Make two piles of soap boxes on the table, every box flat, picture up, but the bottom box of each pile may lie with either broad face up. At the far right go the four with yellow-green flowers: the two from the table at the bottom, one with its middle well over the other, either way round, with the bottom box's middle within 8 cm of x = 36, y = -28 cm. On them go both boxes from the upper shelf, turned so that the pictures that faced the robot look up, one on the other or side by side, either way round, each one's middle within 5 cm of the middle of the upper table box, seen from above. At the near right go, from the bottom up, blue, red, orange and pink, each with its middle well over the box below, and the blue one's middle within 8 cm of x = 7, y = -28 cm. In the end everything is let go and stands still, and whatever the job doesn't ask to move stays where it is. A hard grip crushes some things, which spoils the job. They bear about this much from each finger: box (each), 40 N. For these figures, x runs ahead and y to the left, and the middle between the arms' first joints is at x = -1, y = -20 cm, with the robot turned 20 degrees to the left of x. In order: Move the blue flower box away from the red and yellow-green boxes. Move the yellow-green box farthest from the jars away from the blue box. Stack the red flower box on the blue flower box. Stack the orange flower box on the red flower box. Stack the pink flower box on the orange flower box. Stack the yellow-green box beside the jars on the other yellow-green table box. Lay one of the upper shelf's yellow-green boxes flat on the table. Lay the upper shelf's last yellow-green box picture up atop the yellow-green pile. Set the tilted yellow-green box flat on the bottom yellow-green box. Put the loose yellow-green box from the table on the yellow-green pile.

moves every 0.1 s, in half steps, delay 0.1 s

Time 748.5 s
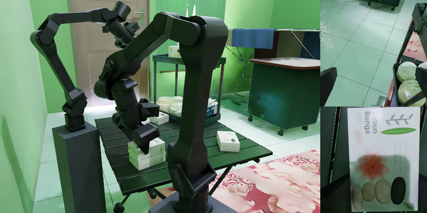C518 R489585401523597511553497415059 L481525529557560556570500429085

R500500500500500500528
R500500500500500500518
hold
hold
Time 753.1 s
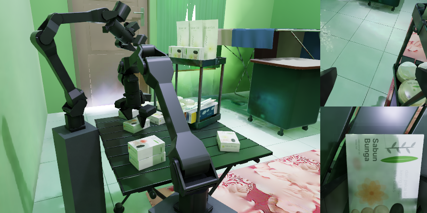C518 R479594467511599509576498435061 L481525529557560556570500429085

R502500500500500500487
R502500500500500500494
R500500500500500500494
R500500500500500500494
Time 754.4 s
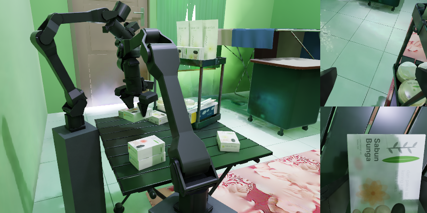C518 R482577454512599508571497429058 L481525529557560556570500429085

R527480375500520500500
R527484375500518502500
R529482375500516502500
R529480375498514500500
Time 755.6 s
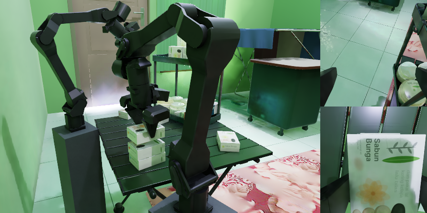C518 R493573404513599505555497417058 L481525529557560556570500429085

hold
R500510500
R500524500
R500524500
R500518502
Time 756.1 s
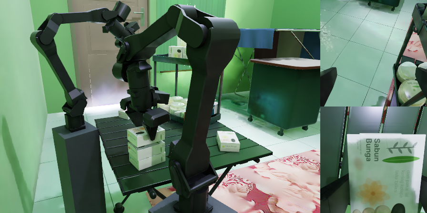C518 R493576404513599505555497417058 L481525529557560556570500429085

R500510500
R500504500
hold
hold
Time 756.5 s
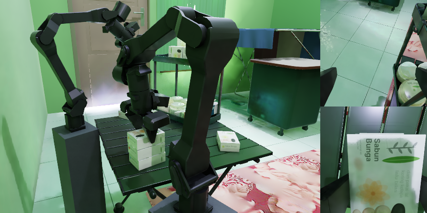C518 R493577404513599505555498417058 L481525529557560556570500429085

R502500500498500500528
R502500500498500500528
R500500500500500500518
hold
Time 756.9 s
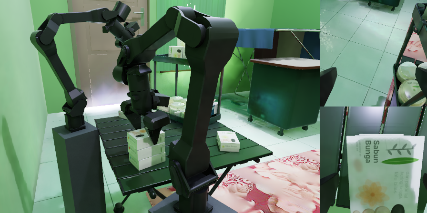C518 R493577404513599505555497416087 L481525529557560556570500429085

hold
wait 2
R498480500 L494518490492498506500
R497462497 L490534483485498511500
R503430497501498502500 L480570464471494524500
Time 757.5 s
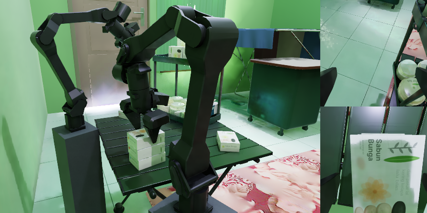C518 R493575404513599505555497417086 L480526528555563555570500429085

R512410495501496502500 L469596451461492532500
R561430505505484503500 L466618438457490539500
R611458511507474504500 L462624439459488539500
R636476516510472500500 L468628438467490535500
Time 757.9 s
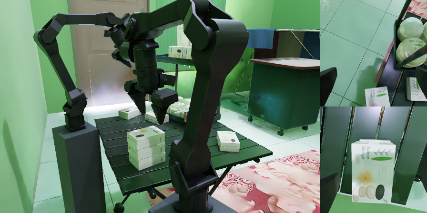C518 R501561404510599508560500420086 L475546518537585538575498433085

R636476516513474497500 L469628443472488530500
R637478514515476491500 L478624447481490520500
R636478516516474485500 L484618455486490513500
R630478514514472479500 L492588475494492507500
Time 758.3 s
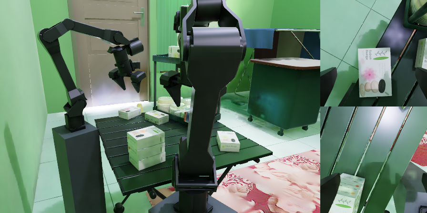C518 R529556407510598518574505433086 L469571506518596524580500440085

R624478515512470476500 L497562489
R590482510507474481500 L500528498
R560490507504480484500 L500510500
R528494505502490492500
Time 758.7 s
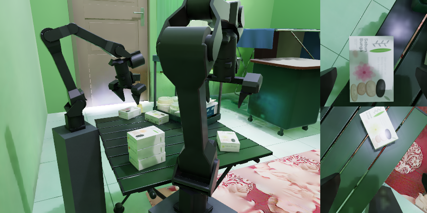C518 R551553409518594528586499449086 L469581504516596522581501441085

R510498502
R500500502
hold
hold
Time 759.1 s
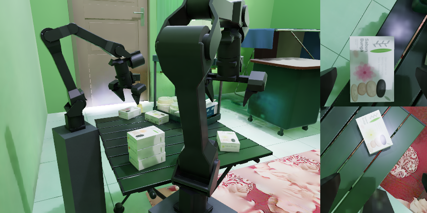C518 R553552410520594529587497451086 L469581504515596522581501442085

hold
L496516499498500501500
L492534498497498503500
L492550500
L495558503497500503500
L501550504
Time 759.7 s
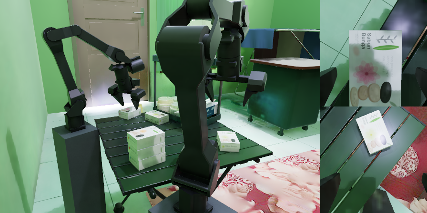C518 R553552410520594529587497451086 L467587504513597521582501442085

L503540505
L501522502
L498508500
hold
